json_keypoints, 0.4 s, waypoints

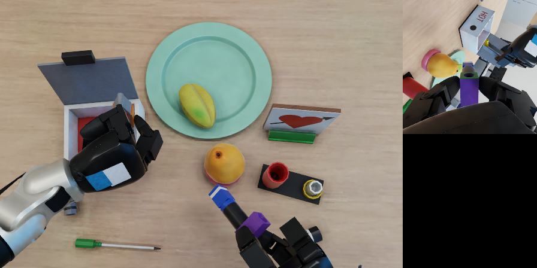R 162 -48 153, 75 56 -35, 1 52 85, 23, tips -7 65 133, -8 96 127, -46 39 61. L 325 132 170, 89 1 -45, -2 -100 -7, 26, tips 3 68 124, 3 101 130, 44 45 57. Camera 145 10 728, 27 1 -96, -1 -100 -2
{"right": {"points": [72.4, -115.3, 195.0, 162.2, -59.2, 134.5, 162.5, -36.6, 171.2], "thumb": [-7.0, 65.1, 133.2], "index": [-8.1, 96.2, 127.4], "middle": [-46.3, 39.3, 60.8]}, "left": {"points": [217.7, 130.0, 224.2, 324.3, 108.7, 168.4, 325.3, 154.6, 171.7], "thumb": [2.6, 67.9, 124.1], "index": [3.2, 101.4, 130.1], "middle": [44.0, 45.3, 57.2]}}

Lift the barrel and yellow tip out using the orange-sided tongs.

{"right": {"points": [72.5, -115.4, 195.2, 162.2, -53.8, 143.3, 162.4, -42.0, 162.4], "thumb": [-7.0, 65.4, 133.0], "index": [-8.3, 96.6, 127.6]}, "left": {"points": [145.7, 91.4, 167.2, 250.5, 63.3, 115.0, 254.0, 83.0, 115.2]}}
